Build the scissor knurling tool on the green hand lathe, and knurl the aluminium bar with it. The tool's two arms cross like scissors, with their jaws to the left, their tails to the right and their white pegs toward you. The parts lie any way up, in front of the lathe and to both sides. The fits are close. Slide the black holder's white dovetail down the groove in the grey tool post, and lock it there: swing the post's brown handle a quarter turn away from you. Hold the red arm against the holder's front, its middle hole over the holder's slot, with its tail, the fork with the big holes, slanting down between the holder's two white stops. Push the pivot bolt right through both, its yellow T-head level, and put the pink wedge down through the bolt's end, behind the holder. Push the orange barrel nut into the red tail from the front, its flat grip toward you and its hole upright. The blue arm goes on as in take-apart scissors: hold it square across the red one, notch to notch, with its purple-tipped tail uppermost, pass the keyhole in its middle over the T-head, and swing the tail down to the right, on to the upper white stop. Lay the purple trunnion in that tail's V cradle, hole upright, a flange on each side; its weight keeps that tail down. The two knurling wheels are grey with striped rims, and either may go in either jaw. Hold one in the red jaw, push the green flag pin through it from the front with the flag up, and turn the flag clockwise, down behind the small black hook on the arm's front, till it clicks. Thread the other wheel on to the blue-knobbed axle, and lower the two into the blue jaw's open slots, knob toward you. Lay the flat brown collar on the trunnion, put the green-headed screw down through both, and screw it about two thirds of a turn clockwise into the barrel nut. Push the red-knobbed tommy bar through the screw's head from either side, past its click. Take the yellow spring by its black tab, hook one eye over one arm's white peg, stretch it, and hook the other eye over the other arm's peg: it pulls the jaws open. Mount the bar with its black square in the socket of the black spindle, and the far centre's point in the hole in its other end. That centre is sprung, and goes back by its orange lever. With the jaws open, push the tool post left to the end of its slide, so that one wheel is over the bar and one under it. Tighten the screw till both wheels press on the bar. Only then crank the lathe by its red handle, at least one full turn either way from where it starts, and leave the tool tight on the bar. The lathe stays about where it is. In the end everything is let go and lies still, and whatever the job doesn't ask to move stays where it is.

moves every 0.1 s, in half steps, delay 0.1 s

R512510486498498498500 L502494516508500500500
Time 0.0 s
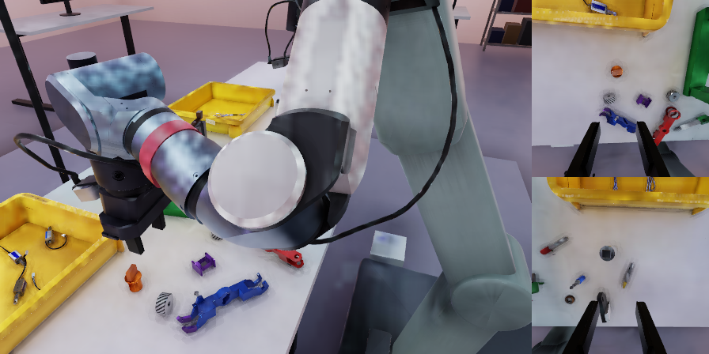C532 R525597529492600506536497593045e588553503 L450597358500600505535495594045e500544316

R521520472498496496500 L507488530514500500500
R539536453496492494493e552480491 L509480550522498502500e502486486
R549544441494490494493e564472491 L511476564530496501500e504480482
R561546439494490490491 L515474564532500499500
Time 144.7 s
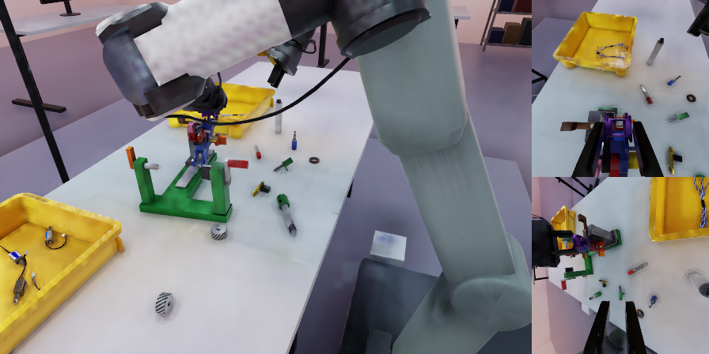C532 R502582504456579458531557576017e575484533 L460589475513573567598501480036e459529369

L502506500
L500506500
L500506500
L500506500
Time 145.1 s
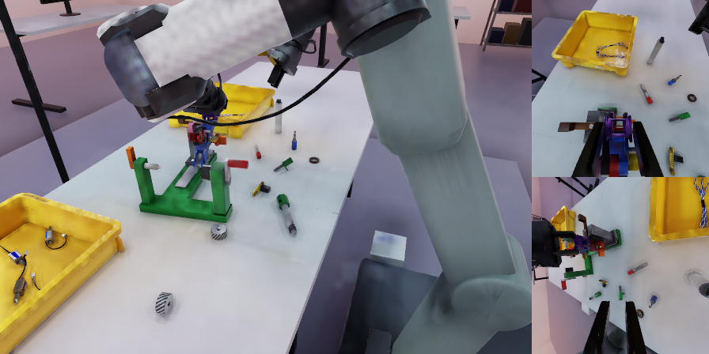C532 R502582504456579458531557576017e575484533 L460590475513573567598501480036e459529369

L502506500
L502504500
L500504500
L500506500
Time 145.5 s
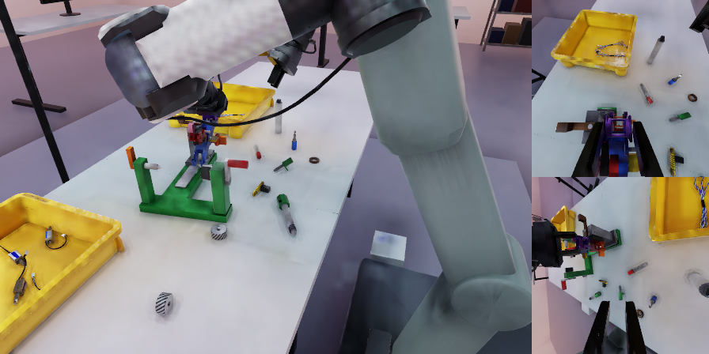C532 R502582504456579458531557576017e575484533 L460590475513573567598501480036e460529369

L502506500
L500506500
L500506500
L500506500
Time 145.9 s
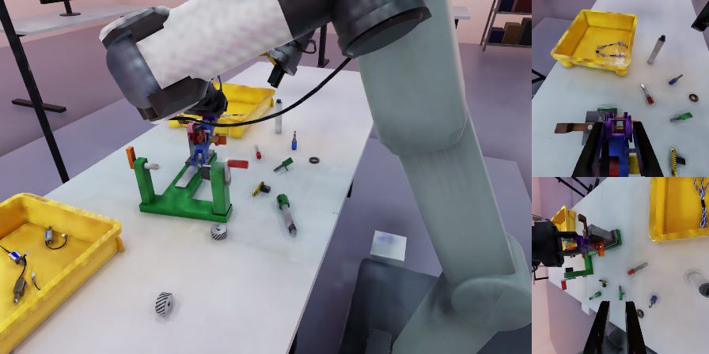C532 R502582504456579458531557576017e575484533 L460591475513573567598501480036e460530370

L500508500
L502506500
L502506502
L500506502
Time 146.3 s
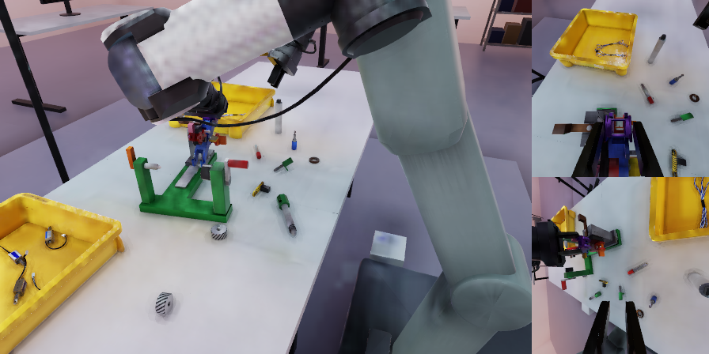C532 R502582504456579458531557576017e575484533 L460592476513573567598501480036e460530370

L500506502
L500506502
L502506502
L500506500
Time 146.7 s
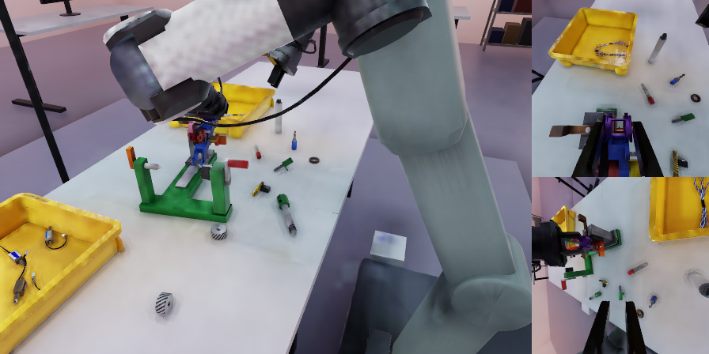C532 R502582504456579458531557576017e575484533 L461593476513573567598501480036e460531371

L500506500
L500506500
L500506502
L500506502
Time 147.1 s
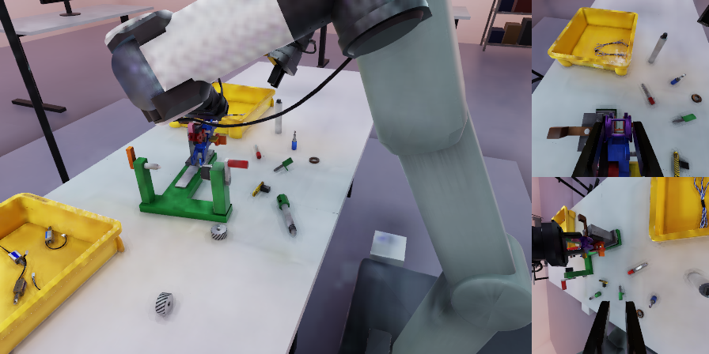C532 R502582504456579458531557576017e575484533 L461594476513573567598501480036e461531371

L500506502
L500506500
L500506500
L500506500
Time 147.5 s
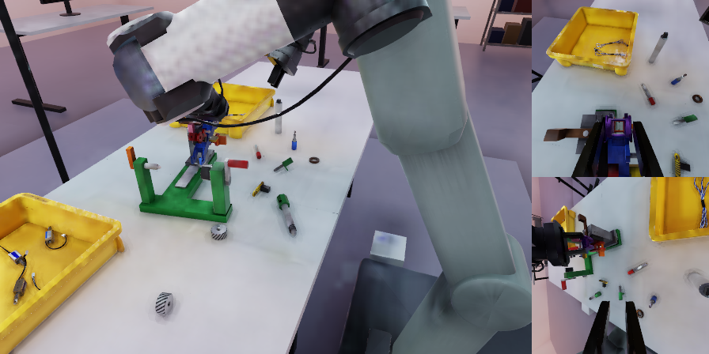C532 R502582504456579458531557576017e575484533 L461594477513573567598501480036e461532372

L500504500
L500500500
hold
hold
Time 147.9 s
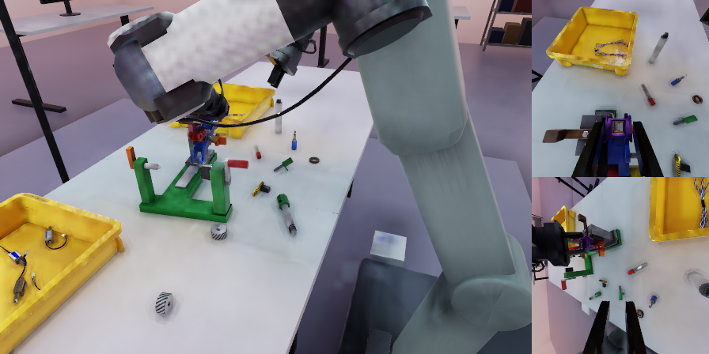C532 R502582504456579458531557576017e575484533 L461594477513573567598501480036e461532372

hold
L500500500500500500514
L500500500500500500507
L500500500500500500505
hold
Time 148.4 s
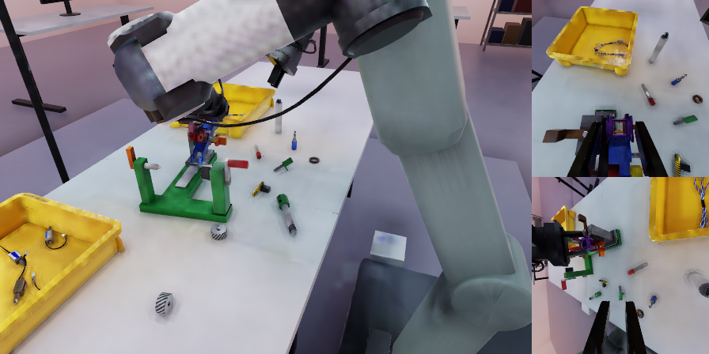C532 R502582504456579458531557576017e575484533 L461594477513573567598501480042e461532372

hold
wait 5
L498486486
L495470470
L499462452498492498500
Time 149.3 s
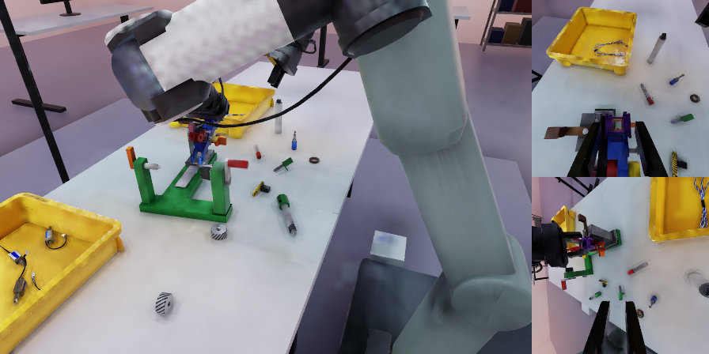C532 R502582504456579458531557576017e575484533 L461593475513573567598501480042e460531370

L511460440494484494500
L517468422490478490500
L512476408488472488500
L502492396488472488500
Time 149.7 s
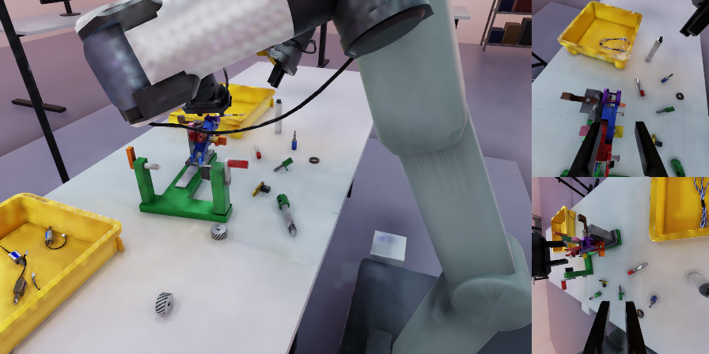C532 R502582504456579458531557576017e575484533 L464585462509576565600493495042e458526357

L494502392488472488500e518490410
L490508390486468486500e524490412
L492506392488468486500
L492506390488470486500
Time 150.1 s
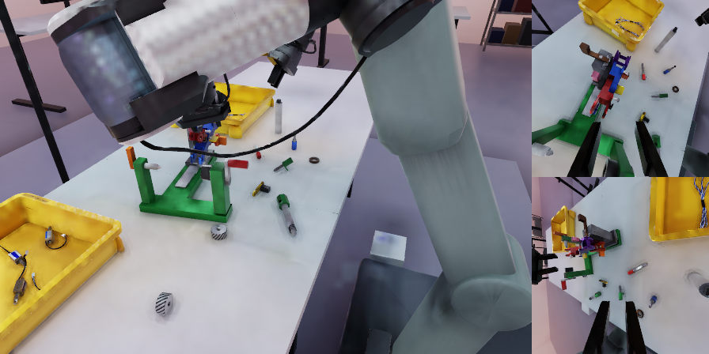C532 R502582504456579458531557576017e575484533 L463585440503581559597484518042e462522339

L490506390486470486500
L492508392486470486500
L492508392488470486500
L492516392488468486500
